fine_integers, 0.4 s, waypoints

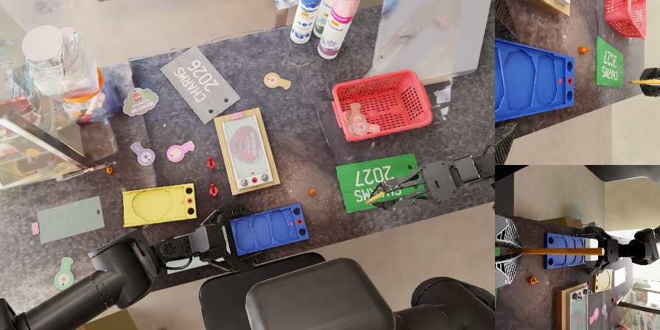R 229 -255 104, 1 87 -49, 100 -1 0, 6. L 232 1 4, 0 -88 -47, -100 1 0, 94. Camera 166 54 931, 25 -6 -97, -25 -97 0
22920,-25515,10379,-15810,-15711,-9292,639,23165,79,435,15557,-15655,9325,9395

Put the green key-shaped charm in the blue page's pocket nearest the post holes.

22923,-25513,10363,-15784,-15713,-9285,0,23007,2244,4456,16428,-15577,9271,5838
